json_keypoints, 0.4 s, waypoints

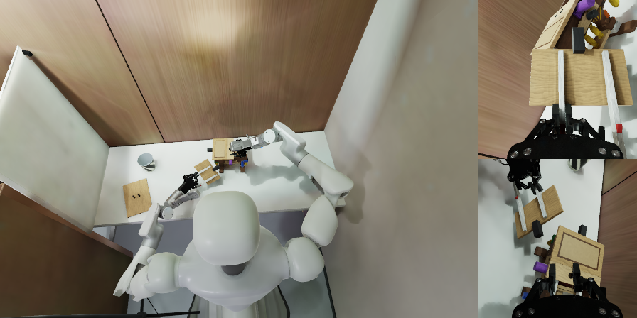R 548 -24 259, 19 72 -67, 87 19 46, 22. L 504 178 125, 81 -57 -13, -44 -43 -79, 7. Camera -136 -29 1298, 52 -2 -85, -7 -100 -3
{"right": {"points": [524.7, -110.6, 338.5, 529.8, -28.1, 249.0, 566.3, -20.2, 268.3]}, "left": {"points": [406.9, 246.6, 141.5, 498.2, 172.3, 114.6, 510.0, 183.9, 136.0]}}

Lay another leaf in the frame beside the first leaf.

{"right": {"points": [503.5, -118.0, 329.4, 496.8, -31.1, 244.2, 539.0, -29.4, 253.6]}, "left": {"points": [406.2, 205.5, 143.0, 492.3, 121.7, 135.2, 497.5, 127.7, 153.5]}}
